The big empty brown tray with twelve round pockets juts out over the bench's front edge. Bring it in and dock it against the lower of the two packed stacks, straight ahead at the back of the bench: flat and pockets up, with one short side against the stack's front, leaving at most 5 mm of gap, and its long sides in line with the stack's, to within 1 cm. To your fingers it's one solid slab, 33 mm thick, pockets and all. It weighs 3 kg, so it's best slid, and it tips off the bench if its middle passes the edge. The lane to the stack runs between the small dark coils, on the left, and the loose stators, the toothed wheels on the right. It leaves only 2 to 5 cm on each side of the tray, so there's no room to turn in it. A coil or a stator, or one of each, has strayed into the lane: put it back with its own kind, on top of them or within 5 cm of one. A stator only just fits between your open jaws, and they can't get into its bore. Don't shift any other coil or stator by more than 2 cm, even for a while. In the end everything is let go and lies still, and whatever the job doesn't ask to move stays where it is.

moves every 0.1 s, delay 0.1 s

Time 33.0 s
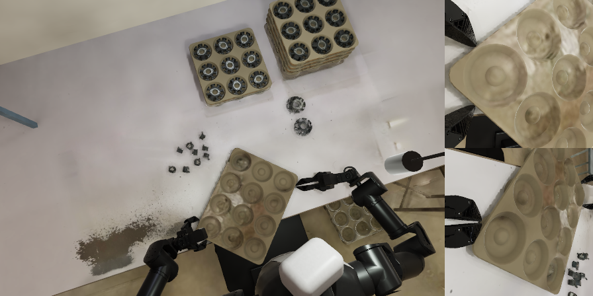C579 R586866275426566488484500599002e672796210 L476870226547586519534502406093e434753153

R499508494499500499505 L500507501501503492500
R500506497 L502505499501502495500
R500503500 L503502498
R501501502 L506499497500499500500
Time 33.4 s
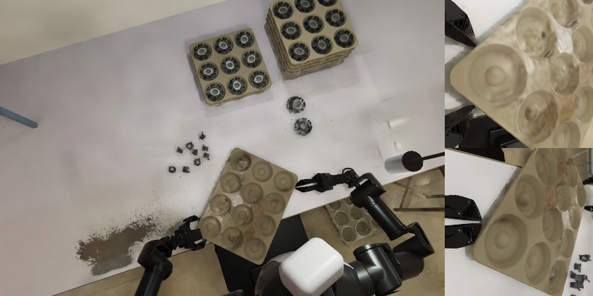C579 R585868274426566488484500599002e672797210 L476872227555582518531500405093e434758153

R501500504500501499500 L509499495
R501499506 L512498494500499498500
R501498507501501499500 L516497493500499497500
R500498508501501499500 L519497492500500497500
